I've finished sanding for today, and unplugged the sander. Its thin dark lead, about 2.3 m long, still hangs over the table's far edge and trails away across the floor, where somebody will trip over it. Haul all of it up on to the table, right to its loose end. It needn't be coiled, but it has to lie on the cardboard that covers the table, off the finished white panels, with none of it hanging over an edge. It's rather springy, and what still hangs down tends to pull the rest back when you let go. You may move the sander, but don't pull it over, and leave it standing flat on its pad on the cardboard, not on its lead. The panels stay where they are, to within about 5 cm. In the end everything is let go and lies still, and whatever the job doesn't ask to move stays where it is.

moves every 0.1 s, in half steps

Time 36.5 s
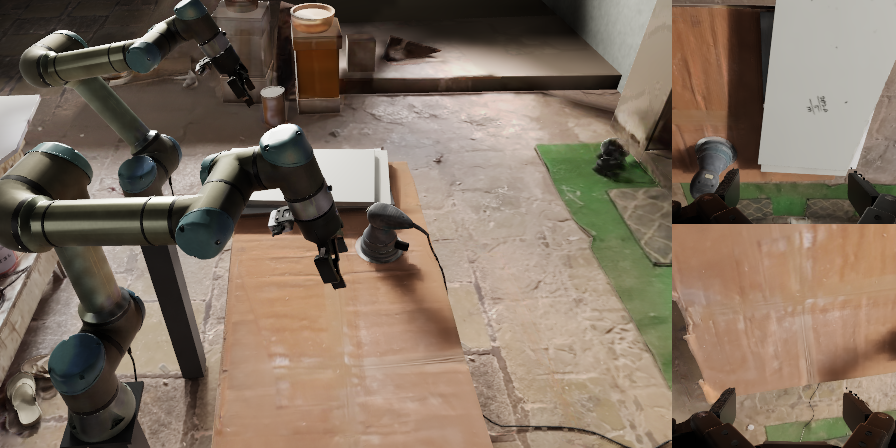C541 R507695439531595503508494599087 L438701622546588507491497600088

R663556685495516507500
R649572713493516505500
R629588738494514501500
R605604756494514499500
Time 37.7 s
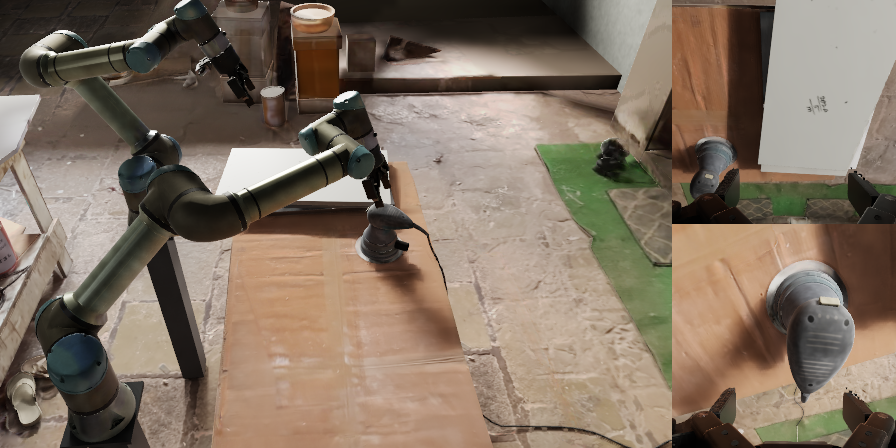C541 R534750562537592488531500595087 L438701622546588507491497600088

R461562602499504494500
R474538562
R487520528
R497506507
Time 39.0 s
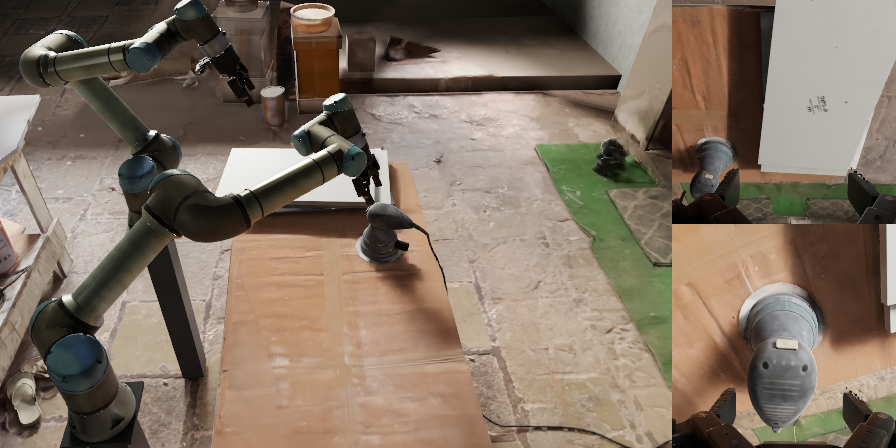C541 R530757573539591487532500595087 L438701622546588507491497600088

R508532491
R510530490500502500500
R510526490
R510522492
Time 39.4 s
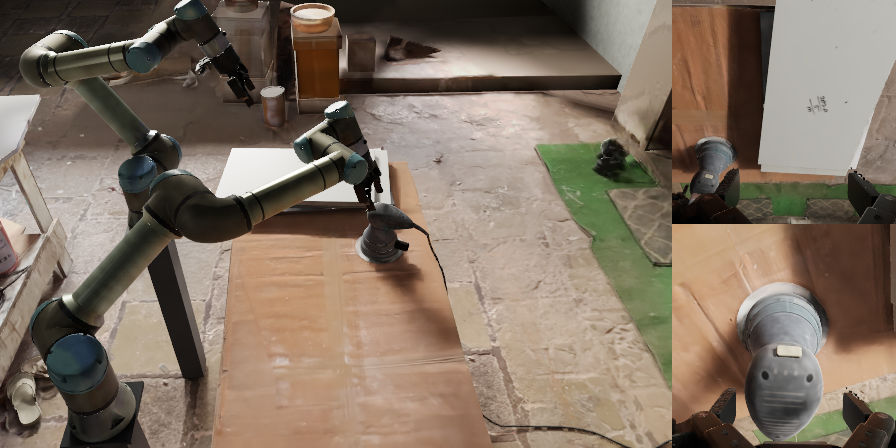C541 R531763572539591486533500594087 L438701622546588507491497600088

R512530490
R514526492
R513530494
R509526494
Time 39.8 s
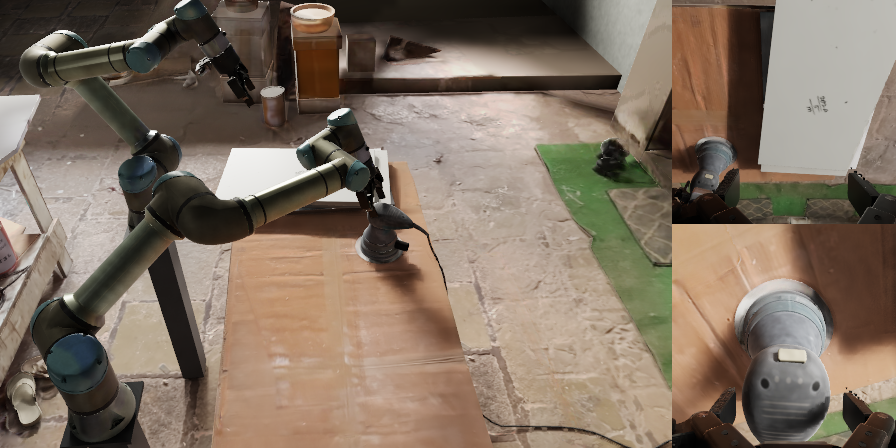C541 R533767571539591486533500594087 L438701622546588507491497600088

R509524496
R509522494
R509518496
R509514496
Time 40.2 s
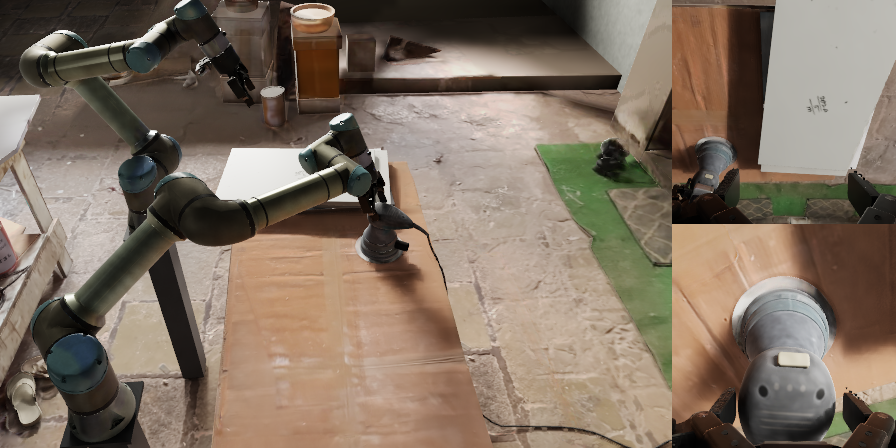C541 R534771570539591486533500594087 L438701622546588507491497600088

R507516495
R505512497500502500460
R503506496500502500460
R500504498500502500460
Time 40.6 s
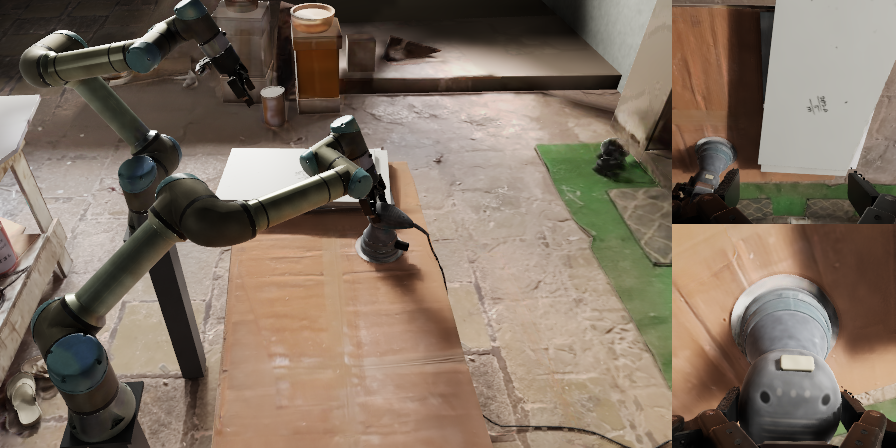C541 R535772570539591486534500594081 L438701622546588507491497600088

R500502500502500502460
R500502500502500502460
R500502500500500500460
hold
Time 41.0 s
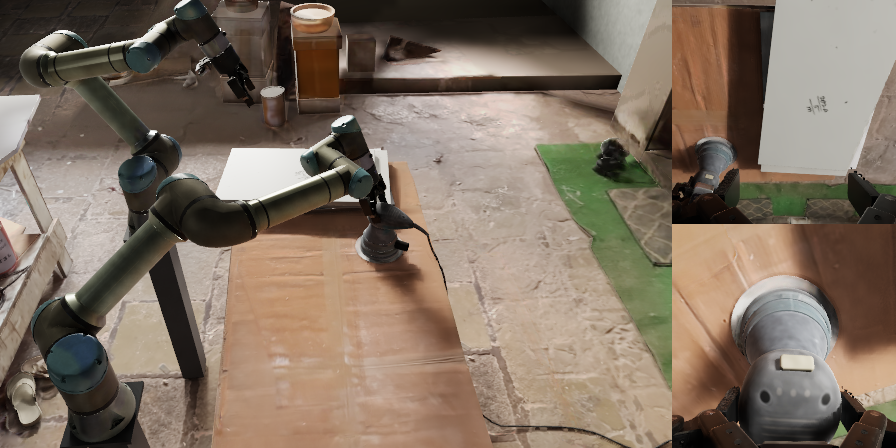C541 R535772570538591486534500594081 L438701622546588507491497600088

hold
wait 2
R500490500
R500478500
R500466500
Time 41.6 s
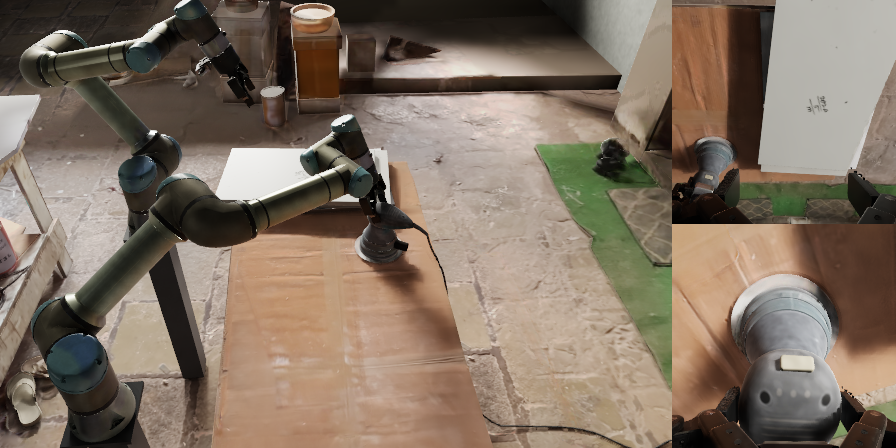C541 R535771570538591486534501594081 L438701622546588507491497600088

R502462500
R502472500
R502482500
R504482501
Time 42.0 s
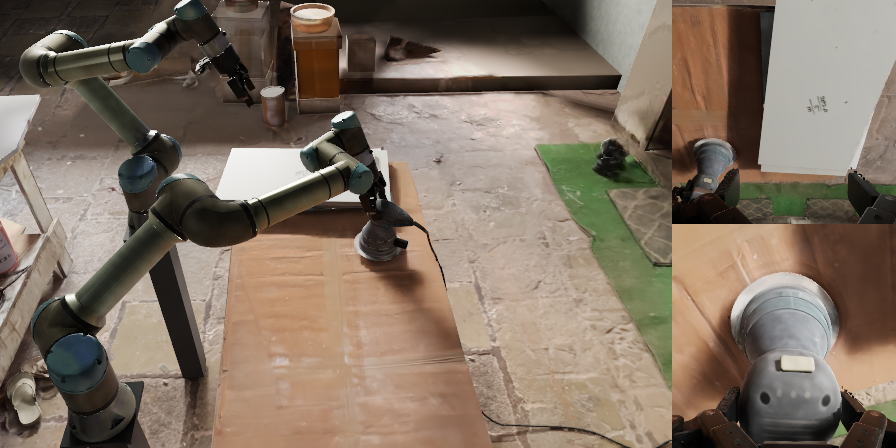C541 R535769570538591485534501594081 L438701622546588507491497600088

R504484501
R502486500
R502490500
R502494500
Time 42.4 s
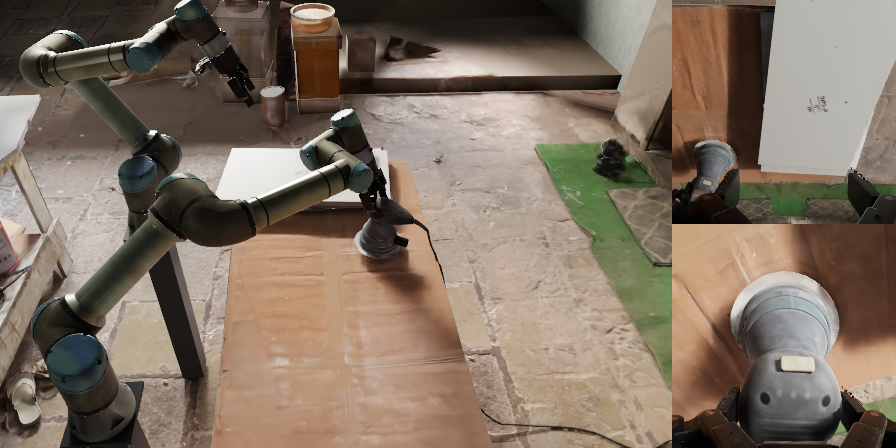C541 R535767570538591486534500594081 L438701622546588507491497600088

hold
hold
hold
R501502496
R504502489500498502490
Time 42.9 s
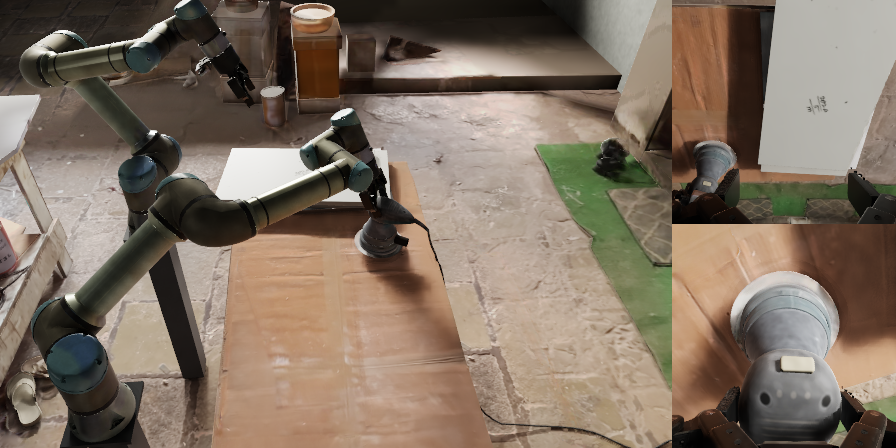C541 R535767570538591486534500594081 L438701622546588507491497600088

R511500476497496504490
R517494463497494506490
R520494449497492507490
R522494435494488509490
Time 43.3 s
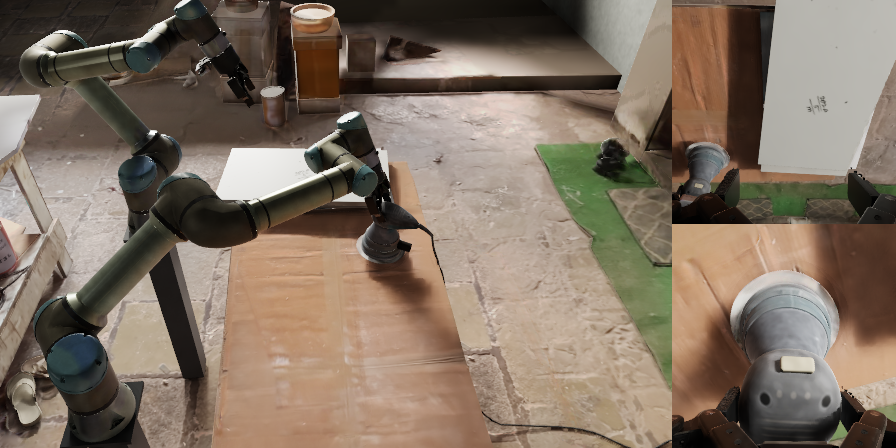C541 R538767563536592485530504595081 L438701622546588507491497600088

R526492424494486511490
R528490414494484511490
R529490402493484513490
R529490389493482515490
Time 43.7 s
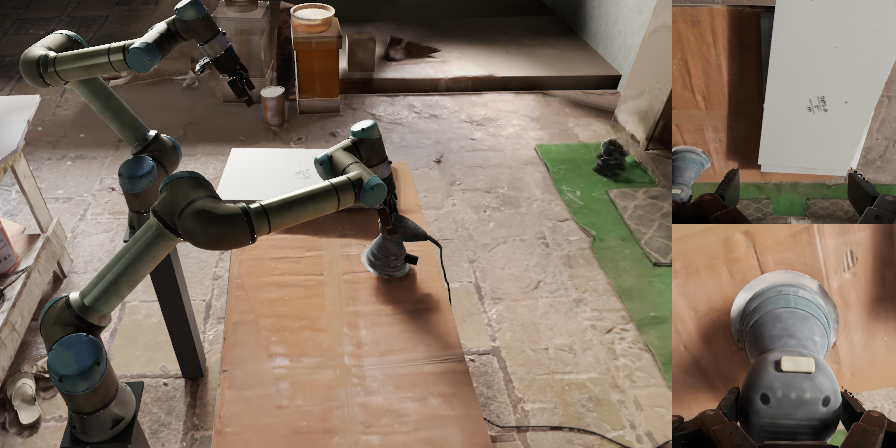C541 R543765547530594485519510598081 L438701622546588507491497600088

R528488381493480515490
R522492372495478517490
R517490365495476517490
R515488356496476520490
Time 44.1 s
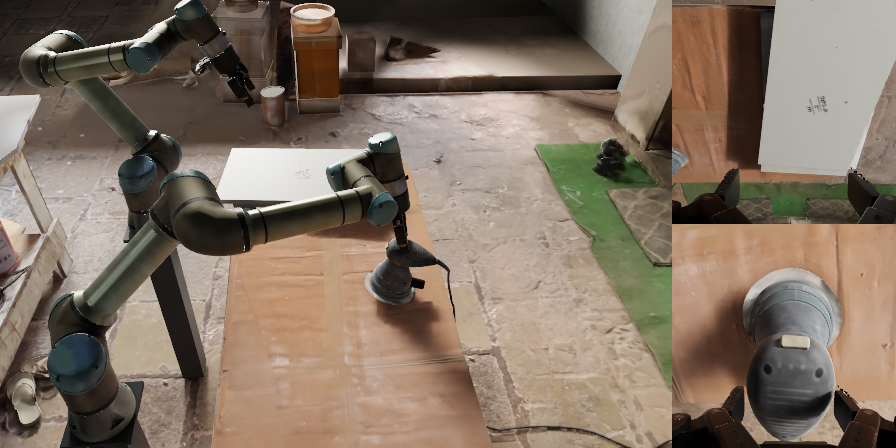C541 R548762523523596485505514599070 L438701622546588507491497600088

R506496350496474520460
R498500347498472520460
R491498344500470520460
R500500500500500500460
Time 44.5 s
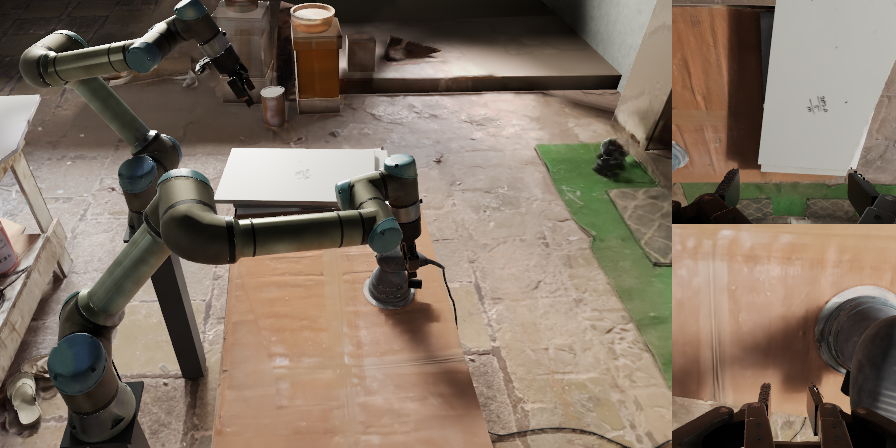C541 R548761498515598487487515598025 L438701622546588507491497600088

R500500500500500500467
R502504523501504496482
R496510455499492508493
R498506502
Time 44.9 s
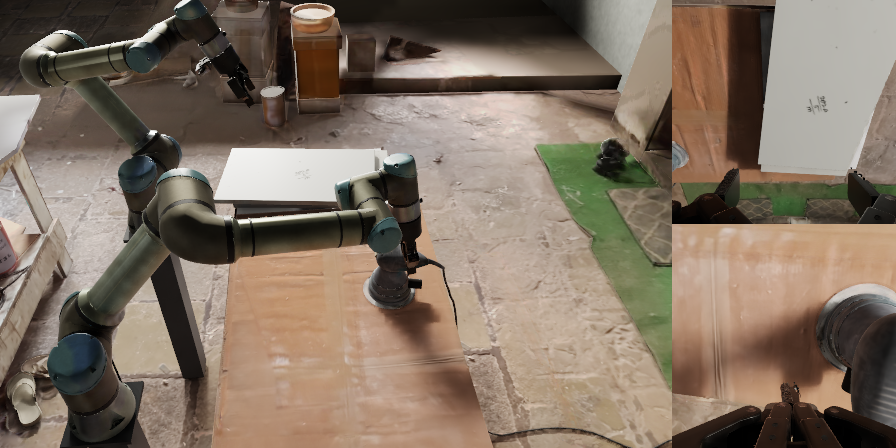C541 R549760499517598487488515598000 L438701622546588507491497600088

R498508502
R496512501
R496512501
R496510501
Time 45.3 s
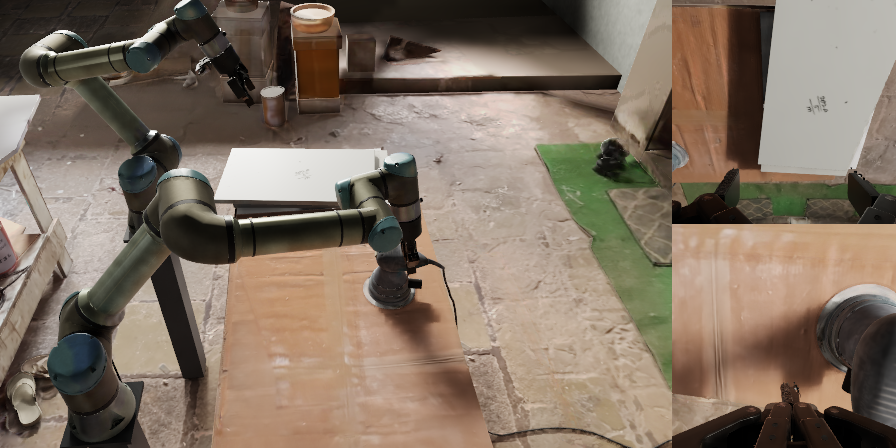C541 R549760499516598486488516598000 L438701622546588507491497600088

R498508502
R498504502
hold
hold
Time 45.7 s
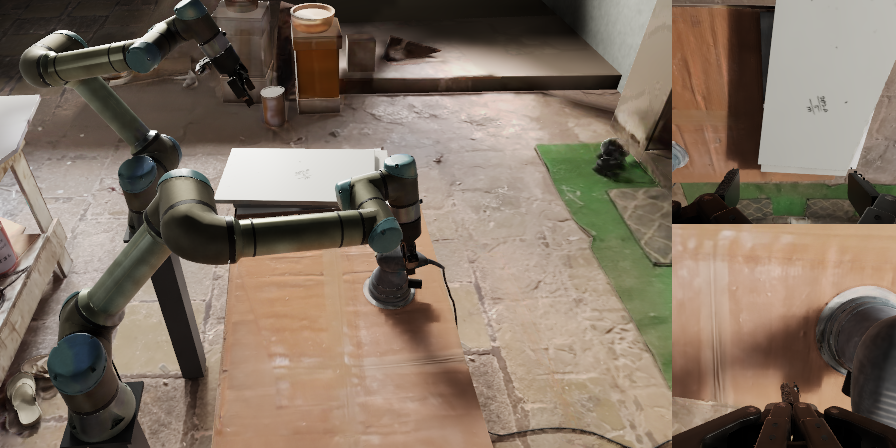C541 R548761499515598486488516598000 L438701622546588507491497600088

hold
R496492509506504503540
R492486521509510506540
R489482526511514508540
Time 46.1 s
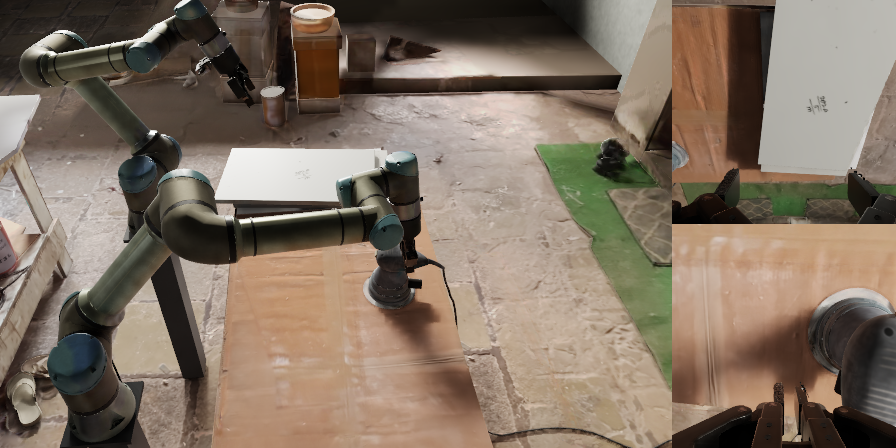C541 R547759501513599489491512599018 L438701622546588507491497600088

R489486524508514510540
R487486526508514510540
R489486528510514510540
R489488528510516510540
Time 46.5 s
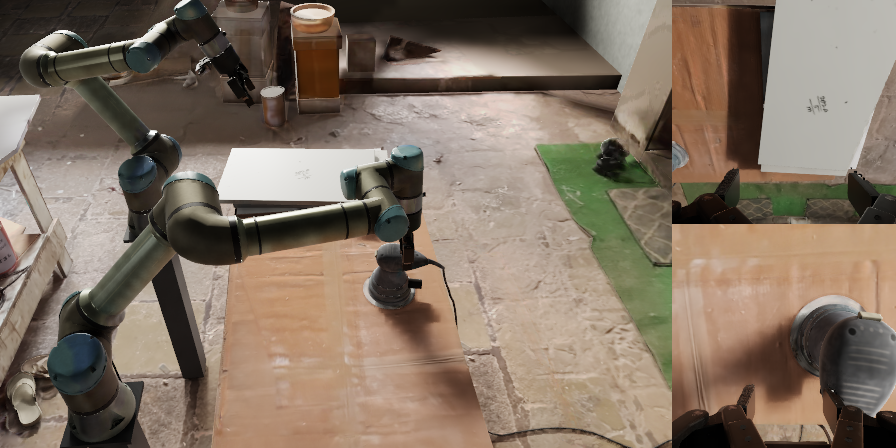C541 R545757506506600494500506600065 L438701622546588507491497600088

R489488526510514510528
R489490524507510507516
R489492526505506505500
R489494526504506503500
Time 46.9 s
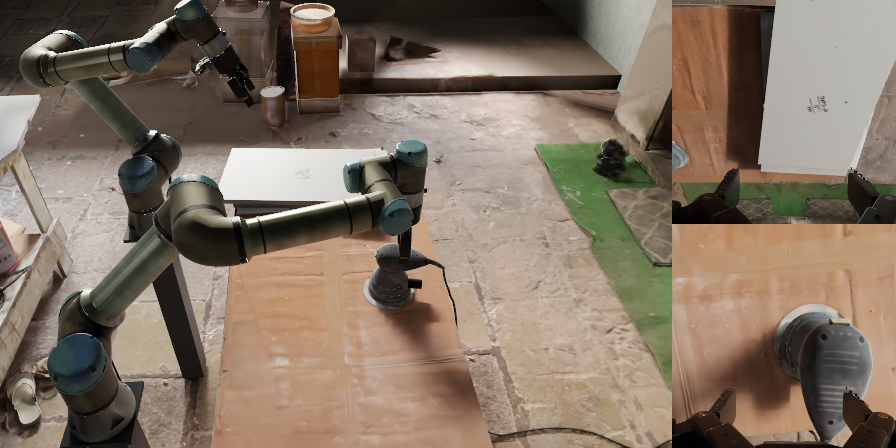C541 R543755511501600498506502600087 L438701622546588507491497600088

R489496526504506503500
R490496522504506503500
R492496519
R493498517
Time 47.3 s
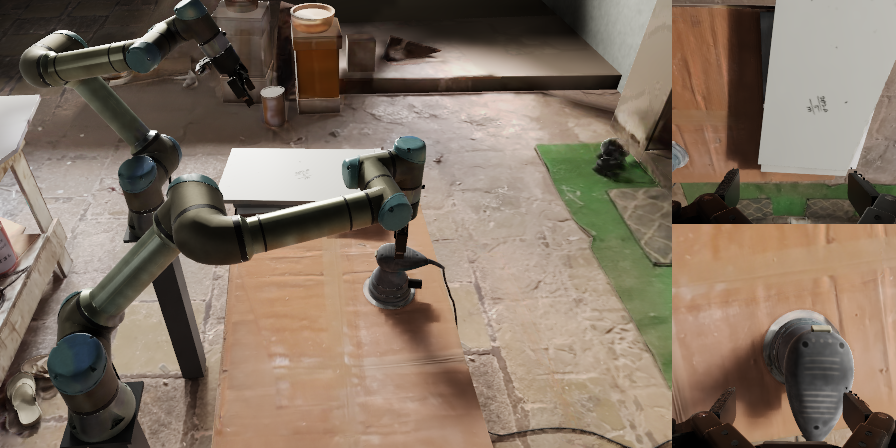C541 R541754515500600500509500600087 L438701622546588507491497600088

R493500517
R495502515
R495502513
R496502511
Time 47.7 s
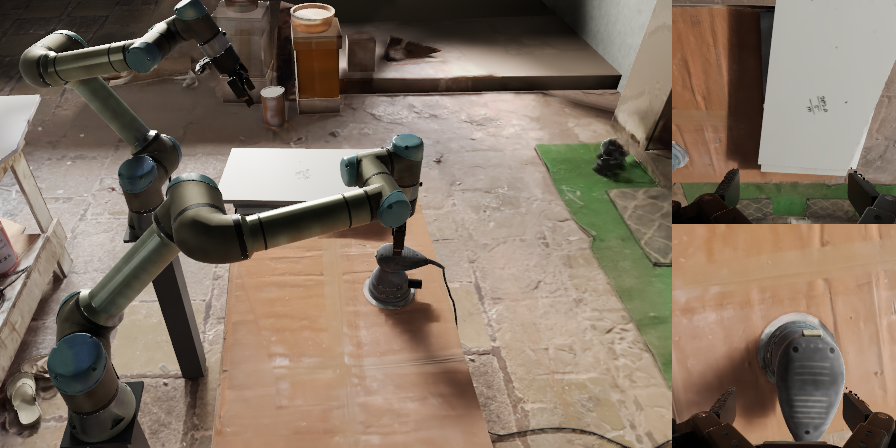C541 R540754518500600500509500600087 L438701622546588507491497600088

R496500511
R496502511
R496502509
R496502509
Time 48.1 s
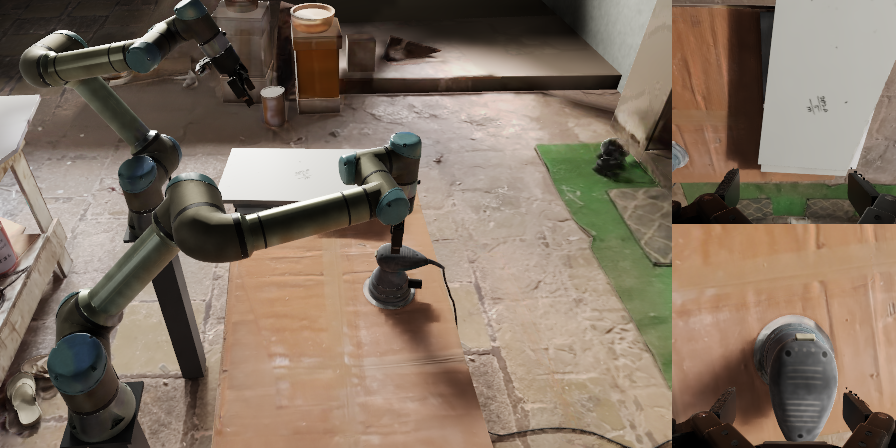C541 R539754519500600500509500600087 L438701622546588507491497600088

R497500507
R497502507
R499500506
R499500506
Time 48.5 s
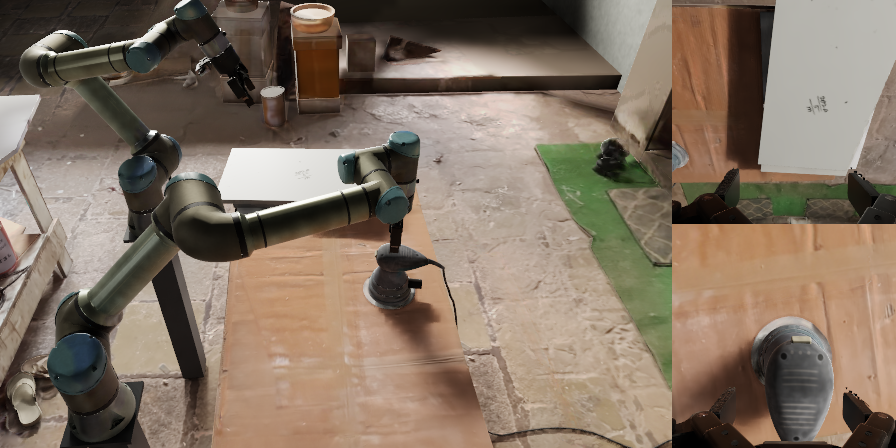C541 R539754521500600500509500600087 L438701622546588507491497600088

R499500504
R497502504
R499502504
R497502506
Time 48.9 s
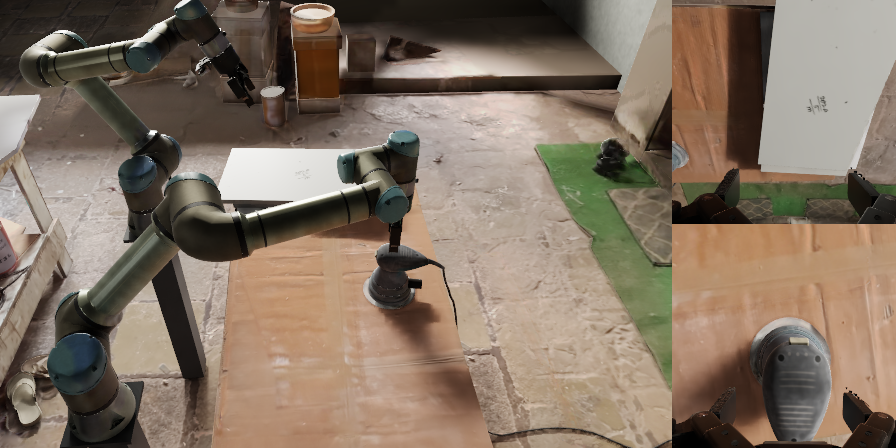C541 R538754521500600500509500600087 L438701622546588507491497600088

R499500506
R497500506
R499500506
R499500506
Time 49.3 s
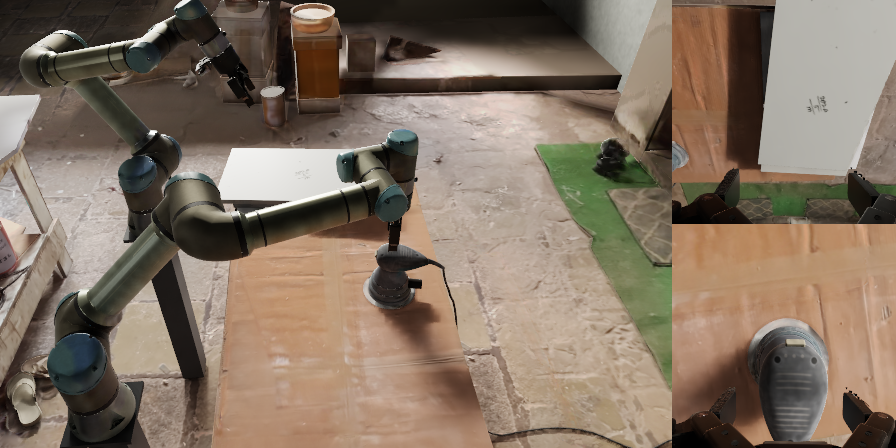C541 R538754522500600500509500600087 L438701622546588507491497600088

R499500504
hold
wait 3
R502514502
R503524505
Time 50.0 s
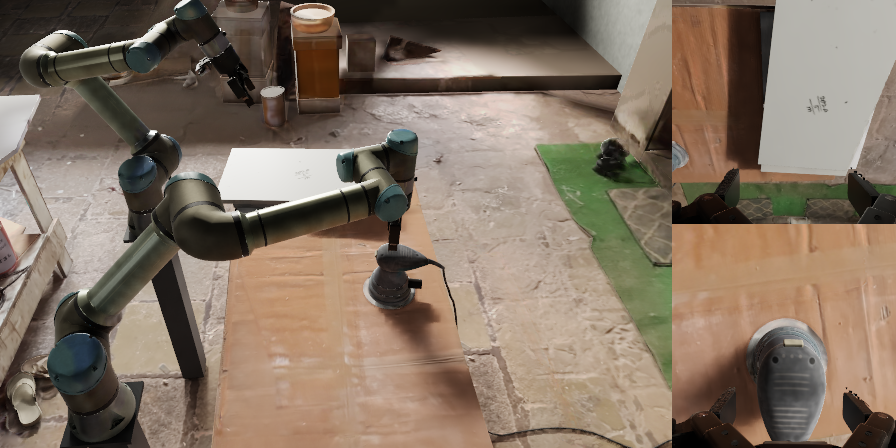C541 R538755523500600500509500600087 L438701622546588507491497600088

R505534505
R505534505500502502500
R503536505
R503534505
